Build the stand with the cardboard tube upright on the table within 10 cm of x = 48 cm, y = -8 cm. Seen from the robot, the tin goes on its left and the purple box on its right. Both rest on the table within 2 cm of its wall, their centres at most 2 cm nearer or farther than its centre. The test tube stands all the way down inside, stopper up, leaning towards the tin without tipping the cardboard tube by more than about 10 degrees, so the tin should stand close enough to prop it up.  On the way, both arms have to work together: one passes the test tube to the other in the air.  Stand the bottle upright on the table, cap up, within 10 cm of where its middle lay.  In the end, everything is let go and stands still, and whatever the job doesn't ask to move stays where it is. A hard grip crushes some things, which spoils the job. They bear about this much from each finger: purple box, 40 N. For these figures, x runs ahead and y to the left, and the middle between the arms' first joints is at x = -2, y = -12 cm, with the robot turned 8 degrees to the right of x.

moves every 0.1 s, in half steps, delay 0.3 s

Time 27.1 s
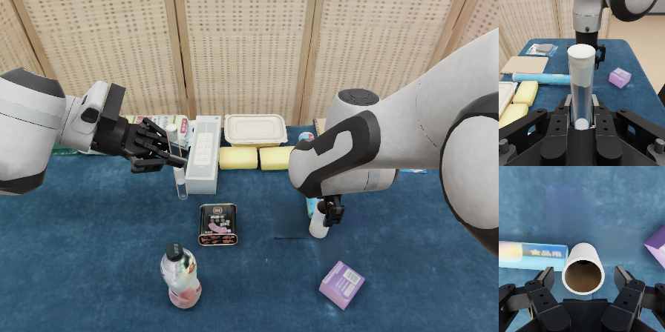C548 R549678376499600500506500400072e561539289 L471630375587549505506499400020e435530276

R502514502
R502512502
R502506502500500498460
R500502500500500498460
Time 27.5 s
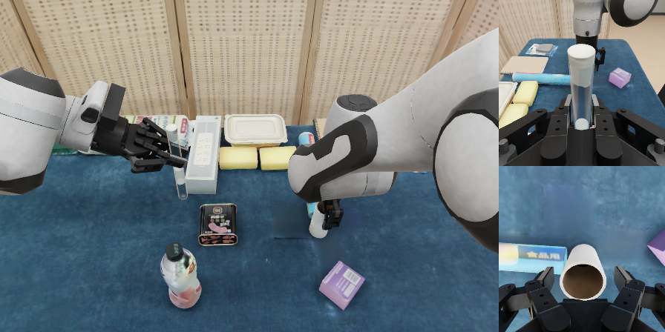C548 R549681376499600500506500400072e561540291 L471630375587549505506499400020e435530276

R500500500500500498460
R502500500500500500460
R504500500500500500460
R502500500500500500460
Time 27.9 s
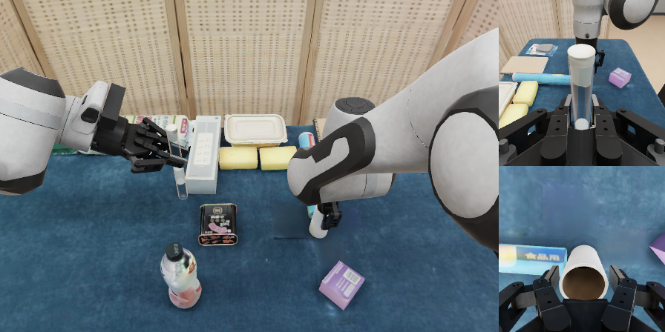C548 R549682377500600500506500400056e561541292 L471630375587549505506499400020e435530276

R500500500500500500460
R500500500500500500460
hold
R500478498
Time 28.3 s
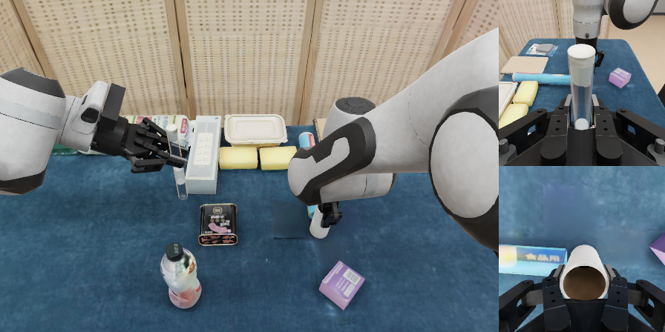C548 R549682377500600500506500400045e561541291 L471630375587549505506499400020e435530276

R500456496
R478432495
R454428493
R418462497
R404492501
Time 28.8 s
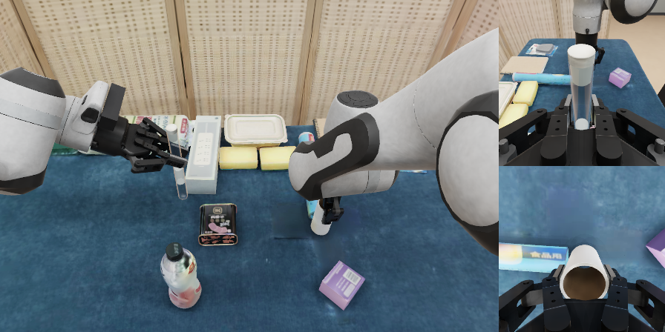C548 R549676377500600500506500400045e561539289 L471630375587549505506499400020e435530276

R398514504
R401516508
R407516509500502500490
R411522507
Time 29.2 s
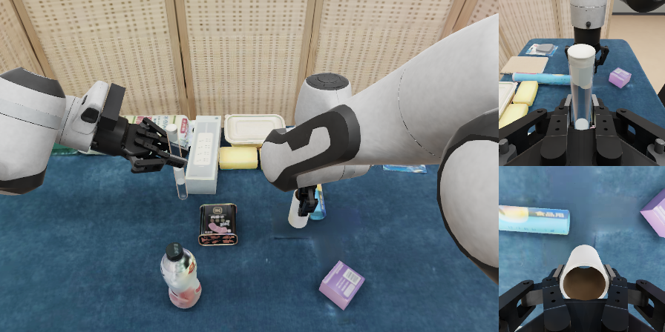C548 R532670376499600500507500400045e557537285 L471630375587549505506499400020e435530276

R428528506
R442528507
R466526504
R480522503
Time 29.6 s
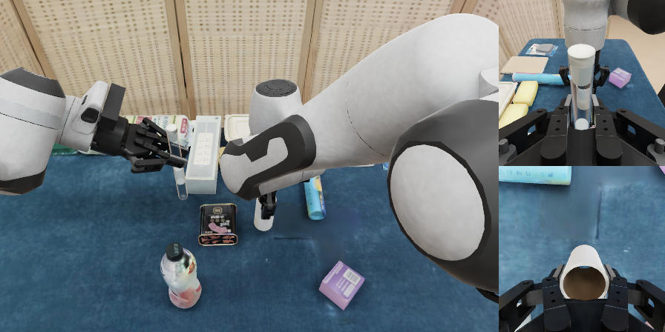C548 R512674377499600499506499400045e551541291 L471630375587549505506499400020e435530276

R494510504
R500502504
R502496504
hold
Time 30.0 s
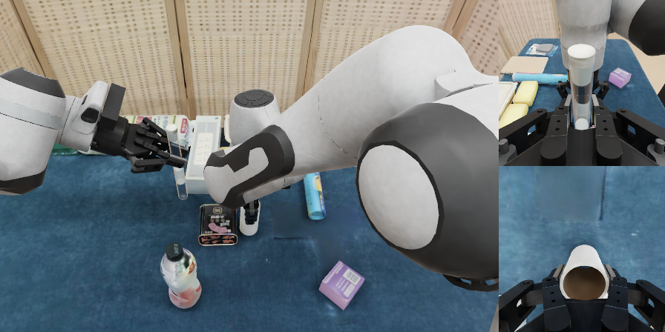C548 R505680377499600499506499400045e548545295 L471630375587549505506499400020e435530276

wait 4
R496504500
R490510499
R488514499
R488516503
R494508504
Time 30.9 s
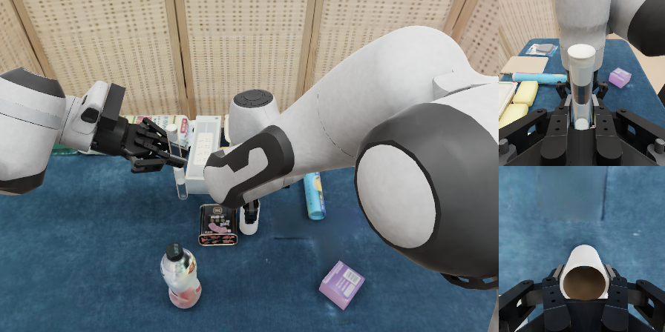C548 R504680377499600499506500400045e548545295 L471630375587549505506499400020e435530276

R496504502
R498502502502502500527
R498502502500502500527
R498502500500500500527
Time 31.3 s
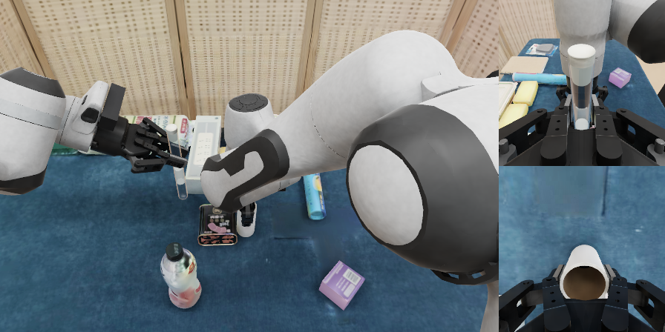C548 R503682377500600499506499400045e547546297 L471630375587549505506499400020e435530276

R500502500500500500521
R508478500500494500512
R518454501500490500500
R534416496500482500500
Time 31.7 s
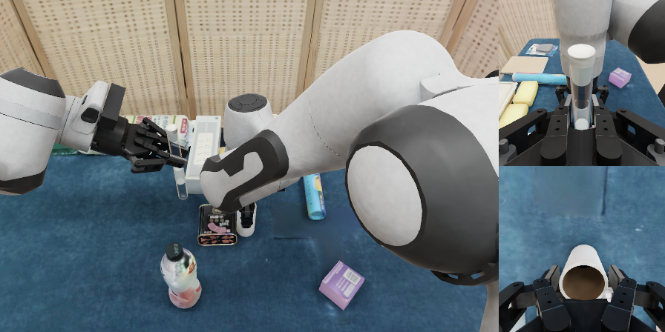C548 R503682377500600500505500400064e547546296 L471630375587549505506499400020e435530276

R545398491500476500500
R560408473498472502513
R572424462498468502513
R583464443498466502511
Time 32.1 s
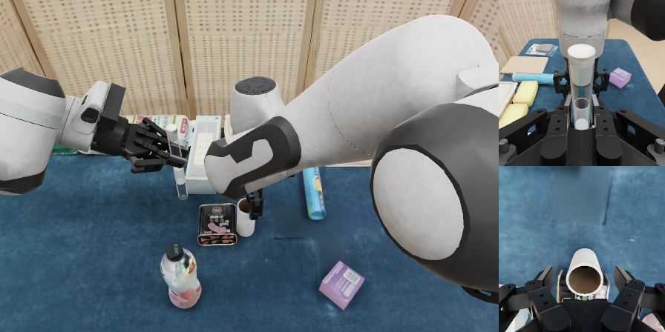C548 R507670378500600501516501401072e550541290 L471630375587549505506499400020e435530276

R586490431500466500500
R581526422500470500500
R576542426502476502500
R572552428500478502500
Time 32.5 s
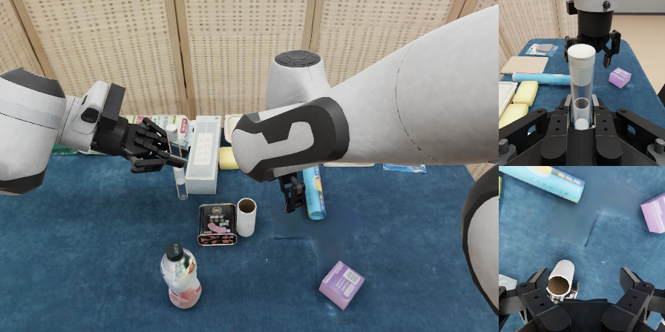C548 R523657370500600499540499408085e556533274 L471630375587549505506499400020e435530276

R570552430500476500500
R568554432502476500500
R568556432502478500500
R557554441502482500500
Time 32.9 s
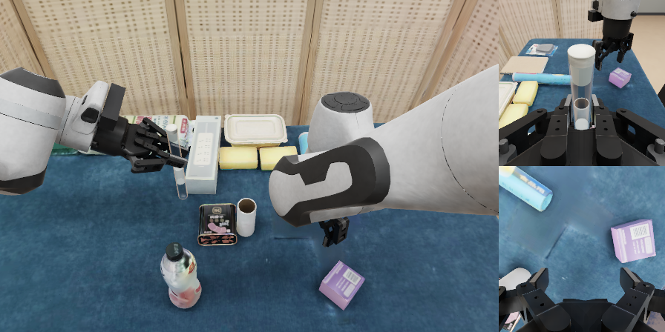C548 R540666354500600499557499418085e559530265 L471630375587549505506499400020e435530276

R547548455500482500500
R525538475500486500500
R517534487500492502500
R506516498
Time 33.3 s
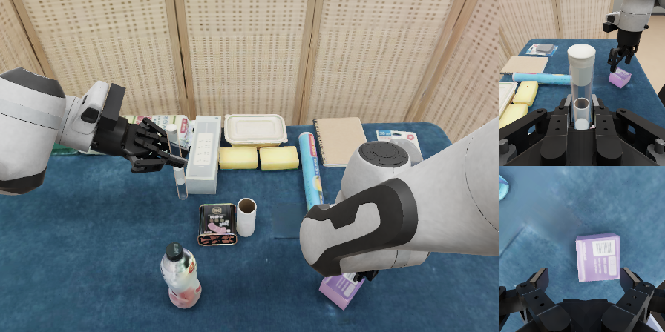C548 R553677340500600499570499428085e561529264 L471630375587549505506499400020e435530276

R502506498
hold
hold
hold
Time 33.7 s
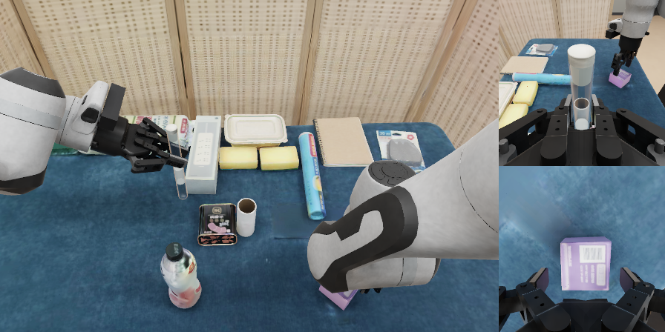C548 R556683338500600499573500432085e561531269 L471630375587549505506499400020e435530276

R500514500
R500528498
R500528498
R502524500
R504516504
R502522502
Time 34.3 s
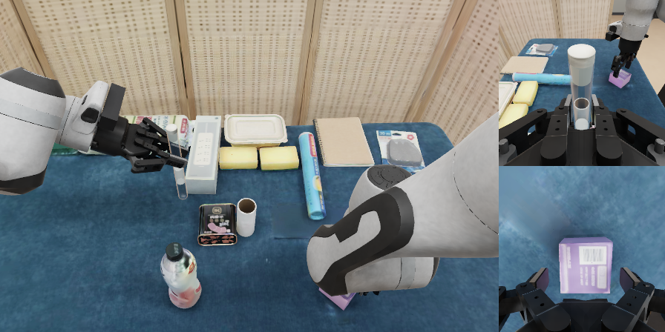C548 R555686337499600499573500432085e562531272 L471630375587549505506499400020e435530276

R502522500
R502514500
R502512502
R502514502
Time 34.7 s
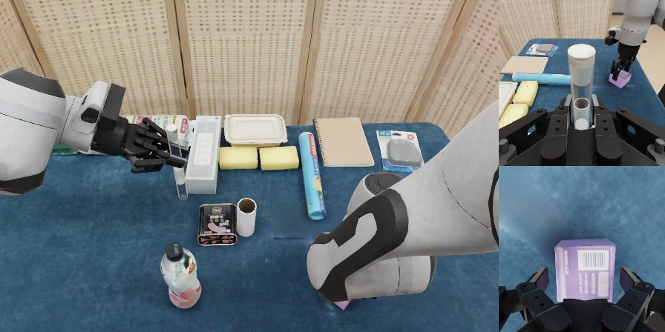C548 R556690337499600499573500432085e562533277 L471630375587549505506499400020e435530276

R500518500
R500510500
R500504502500500498474
R500500502500502498474
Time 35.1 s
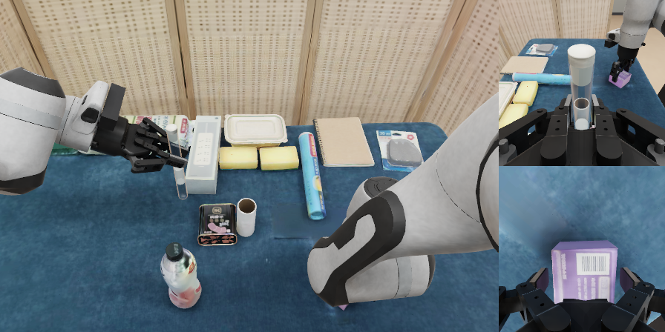C548 R556692337500600499573500432085e562534280 L471630375587549505506499400020e435530276

R500500500500502500477
R500500500500500500486
R502502500500500500495
hold
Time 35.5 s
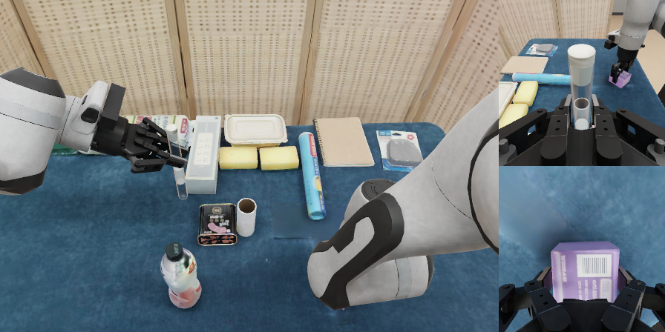C548 R556693337500600500573500432068e562535281 L471630375587549505506499400020e435530276

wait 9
R502480500500506500500
R502458500500512500500
R489432511500522500500
R477426521500528500500
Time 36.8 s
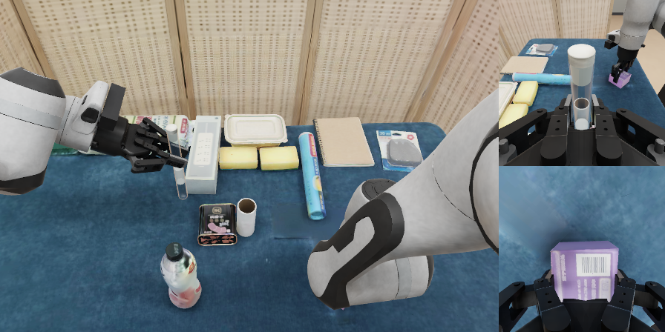C548 R556693337500600500572500431059e562534279 L471630375587549505506499400020e435530276

R453458549500532500500
R438488573500534500500
R429510584498530500500
R433510582498530500500
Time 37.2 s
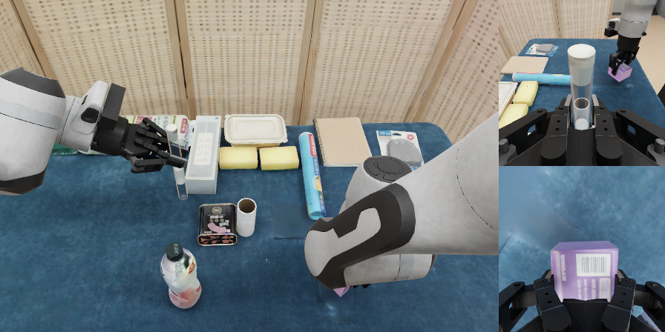C548 R553681341500600500559500419059e561531270 L471630375587549505506499400020e435530276

R437506581500530500500
R435510580500528500500
R434518576498528498500
R438520577498530498500
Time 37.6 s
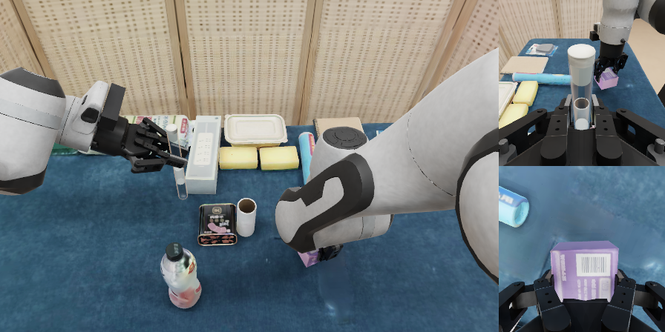C548 R539682358500600500538500408059e558535281 L471630375587549505506499400020e435530276

R448522561500526498500
R457524546500522500500
R473524522500516500500
R479520515500510500500
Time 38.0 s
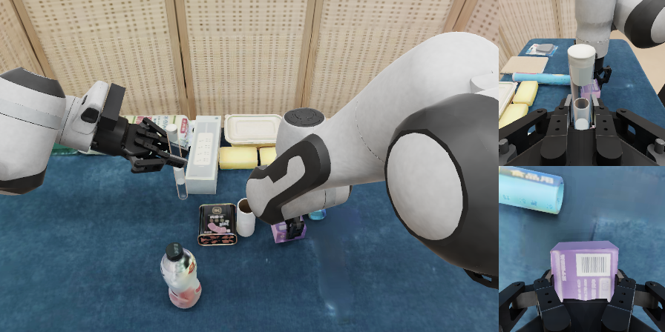C548 R526686374500600499517499402059e553543293 L471630375587549505506499400020e435530276

R490508505
R496500504
R500496502
R498496500
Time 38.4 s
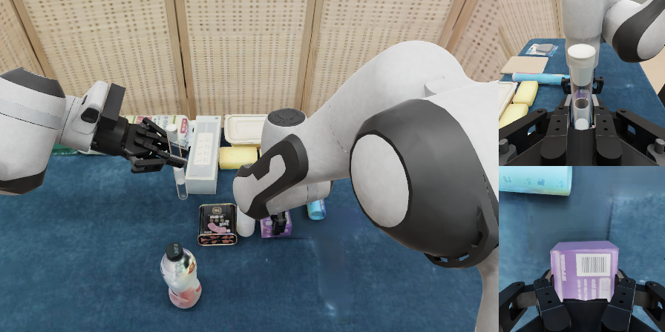C548 R520691378500600499507499400059e549548299 L471630375587549505506499400020e435530276

R498496498
hold
hold
hold
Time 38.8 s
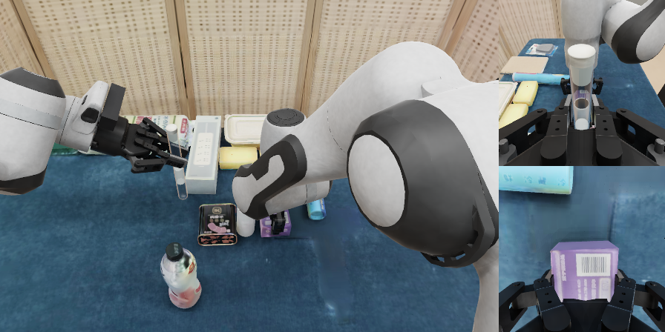C548 R520691379500600499507499400059e549548300 L471630375587549505506499400020e435530276

hold
R496510502
R492518504
R492516504
R496508504
R500498504502502500526
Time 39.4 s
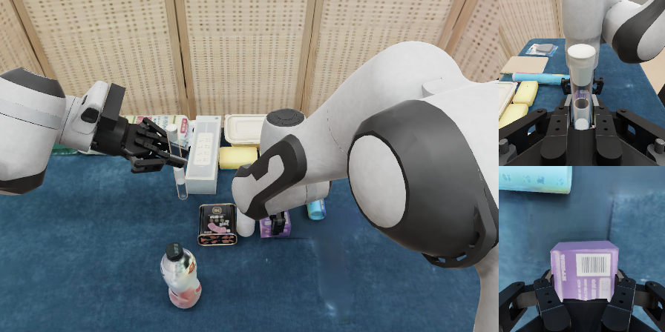C548 R520691378500600499507499400059e549548300 L471630375587549505506499400020e435530276

R502500502502502500526
R502500500500500500524
R500502498500500500515
R510478503500500500506
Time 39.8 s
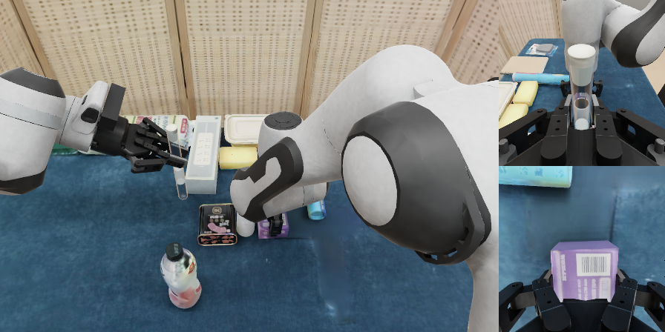C548 R519693379500600500506500400066e548549301 L471630375587549505506499400020e435530276

R520458503
R546432501
R562424500
R576430500
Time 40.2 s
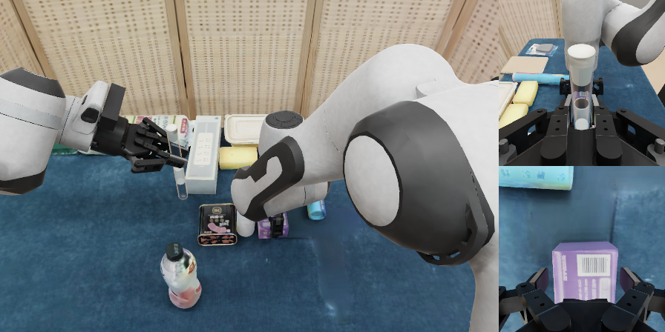C548 R520691379500600500506500400085e549548299 L471630375587549505506499400020e435530276

R578438502
R570456502 L524500501
R560466501 L548500503
R542480500 L586502505
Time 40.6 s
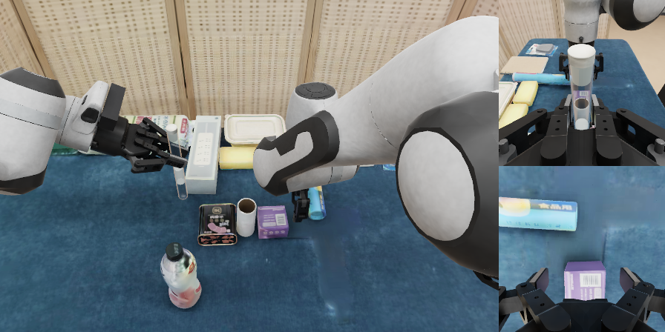C548 R534675380500600500506500400085e555540290 L471630375587549505506499400020e435530276

R530486500 L600500506502500502490
R512494499 L606502506
L602504510
L580520509
